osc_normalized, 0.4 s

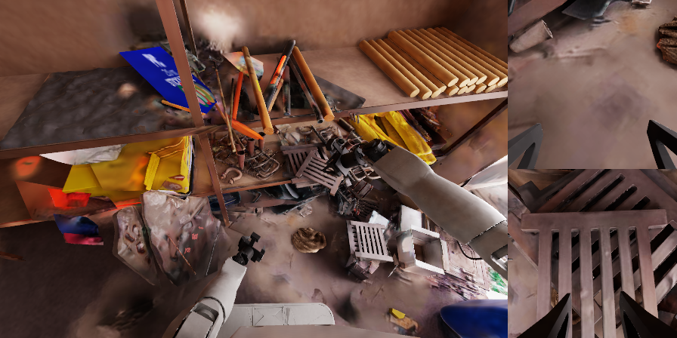R 652 -255 520, 31 47 -83, 82 -57 -2, 41. L 455 41 120, 63 -44 -64, -57 -82 1, 89. Base. Camera 159 63 1212, 57 -1 -82, -2 -100 1

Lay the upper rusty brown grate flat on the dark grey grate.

[0.031, 0.008, -0.034, 0.005, -0.006, 0.006, 0.08, 0.000, 0.000, 0.000, 0.000, 0.000, 0.000, -0.98, 0.000, 0.000, 0.000]
